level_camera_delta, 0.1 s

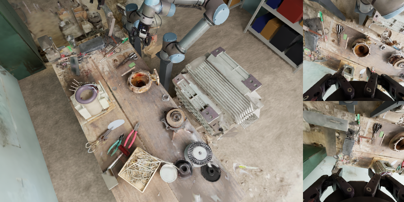R -410 870 1213, -40 85 -33, 67 3 -74, 87. L -86 920 882, -32 91 -27, 81 12 -57, 77. Camera 1314, 1 89 45, 100 -1 0

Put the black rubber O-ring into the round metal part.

R500500500500500500501 L493516517508491500499
